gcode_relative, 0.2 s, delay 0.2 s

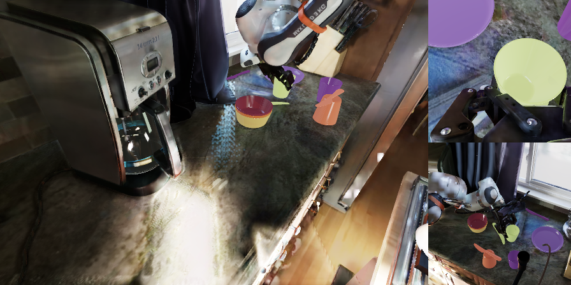R 584 -251 54, -17 -59 -79, -97 25 2, 70. Camera 230 534 422, 51 -59 -63, -74 -67 2

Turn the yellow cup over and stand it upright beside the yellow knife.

G91 G1 X0.2 Y0.0 Z-2.2 A-0.6 B0.2 C0.0 S29.9
